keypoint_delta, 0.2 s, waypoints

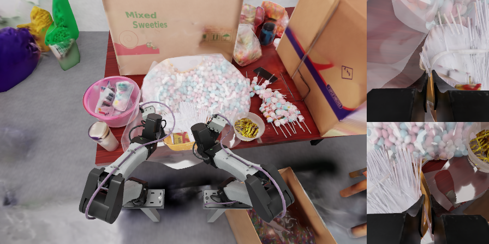R 118 850 484, 27 44 86, 90 20 -39, 9. L -110 858 493, 5 62 79, 94 -30 17, 7. Camera 957, 0 85 53, 100 0 0

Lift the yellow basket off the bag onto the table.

R503504507522475504504474510 L506513508502470518515468523
